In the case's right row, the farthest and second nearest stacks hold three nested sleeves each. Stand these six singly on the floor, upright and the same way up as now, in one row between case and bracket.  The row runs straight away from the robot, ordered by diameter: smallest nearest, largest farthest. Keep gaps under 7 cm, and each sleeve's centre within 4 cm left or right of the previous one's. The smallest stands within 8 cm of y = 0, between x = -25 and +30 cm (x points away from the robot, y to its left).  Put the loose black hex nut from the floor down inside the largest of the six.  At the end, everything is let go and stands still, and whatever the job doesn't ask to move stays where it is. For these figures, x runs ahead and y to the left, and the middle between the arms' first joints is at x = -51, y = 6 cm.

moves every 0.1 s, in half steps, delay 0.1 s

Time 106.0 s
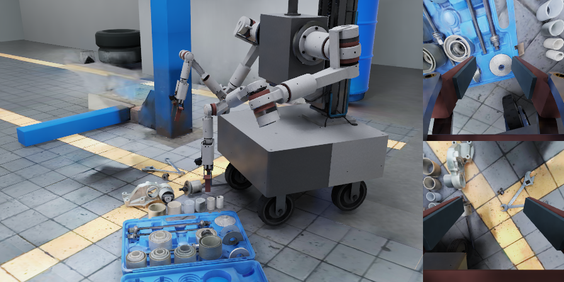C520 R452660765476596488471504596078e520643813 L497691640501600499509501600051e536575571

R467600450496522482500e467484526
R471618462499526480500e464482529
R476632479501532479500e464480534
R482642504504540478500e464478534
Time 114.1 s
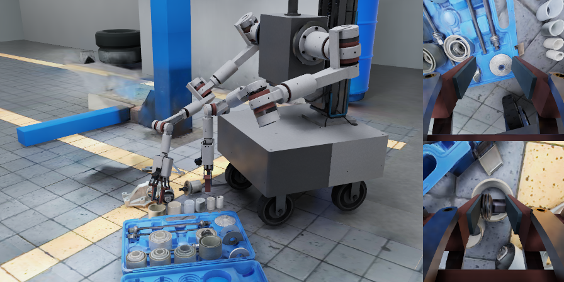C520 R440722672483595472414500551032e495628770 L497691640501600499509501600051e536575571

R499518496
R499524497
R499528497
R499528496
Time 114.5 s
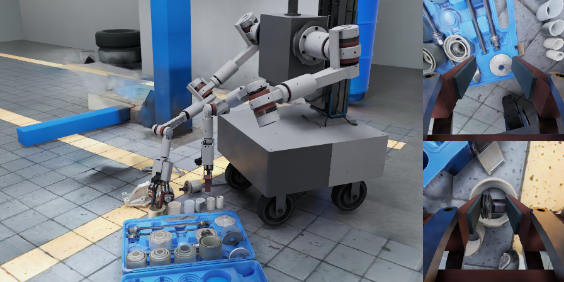C520 R439727671483595472414500551032e496627766 L497691640501600499509501600051e536575571

R501518498
R501516498
R499524497
R499528497
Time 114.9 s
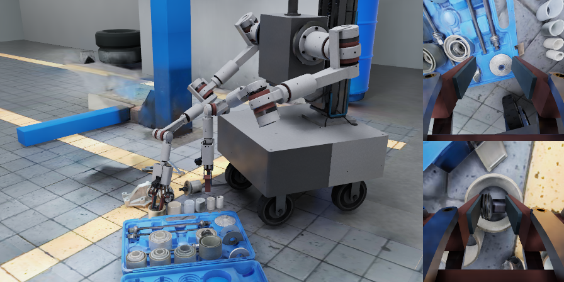C520 R439732671483595472414500551032e497627763 L497691640501600499509501600051e536575571

R499528496
R501516498
R501508498
R498510499
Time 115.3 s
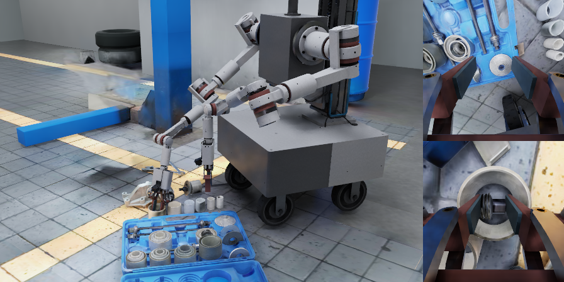C520 R439737671483595473414500551032e499626759 L497691640501600499509501600051e536575571

R500508500500500500514
R500500500500500500506
hold
hold
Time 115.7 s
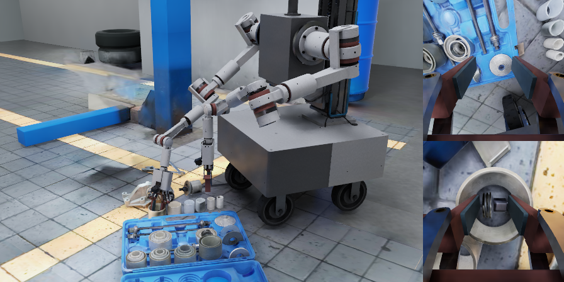C520 R439737670483595472414500551039e499625758 L497691640501600499509501600051e536575571

hold
hold
R500488500
R500476500
R500472500
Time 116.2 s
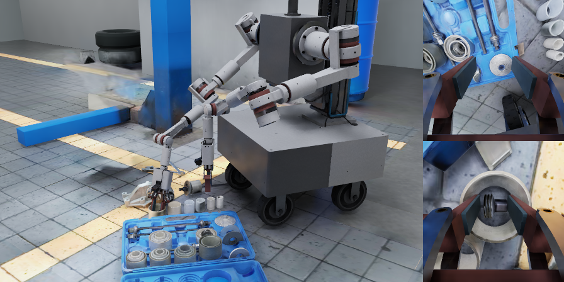C520 R439734669483595472414500550039e498626759 L497691640501600499509501600051e536575571

R499472502
R498478499
R498478499
R499474502
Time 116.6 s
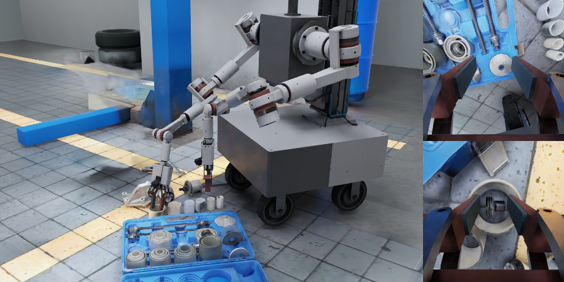C520 R440730669484595472414500550039e497626763 L497691640501600499509501600051e536575571

R497472501
R497472501
R500478500
R499490502
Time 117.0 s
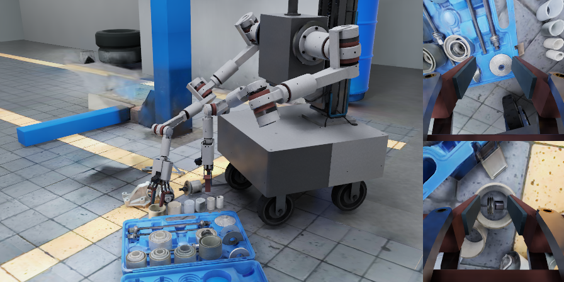C520 R440724669484595472413500550039e496626765 L497691640501600499509501600051e536575571

hold
hold
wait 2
R499494502e499500504
R502478505498500499500e493502519
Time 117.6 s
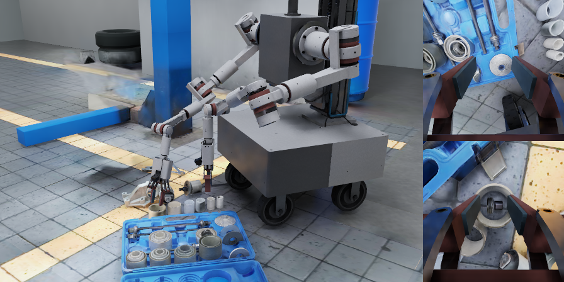C520 R440723670484595472413500550039e495627768 L497691640501600499509501600051e536575571

R504456512e486504538
R509440522498500499500e482504551
R514430533e482504562
R519426543e482504568
